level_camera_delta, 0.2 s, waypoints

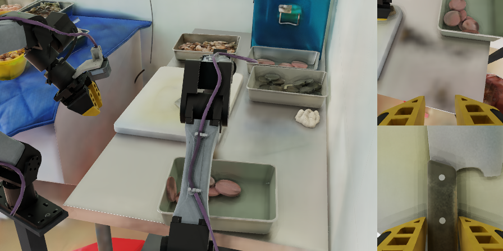R 34 647 1096, -24 88 42, 92 7 38, 28. L -213 489 898, 64 77 1, 1 0 -100, 26. Camera 687, 0 52 86, 100 0 0

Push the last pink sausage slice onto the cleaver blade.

R498507518506503496472 L500500500500500500499
